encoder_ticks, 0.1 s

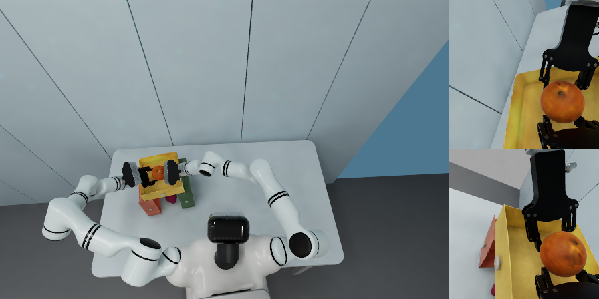R joints 101 108 -151 -46 92 30 -32, 426 240 254, 31 62 -72, 92 1 40, 49. L joints -36 -38 160 78 -4 36 -42, 417 304 254, 48 -50 -72, -88 -27 -40, 47. Camera -153 10 1371, 52 -3 -85, -8 -100 -1
3201,3278,329,1527,3094,2385,1689,49,1640,1613,3869,2935,2005,2457,1570,47

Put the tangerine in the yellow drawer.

3186,3302,328,1554,3094,2368,1668,47,1651,1585,3866,2921,2005,2448,1586,47
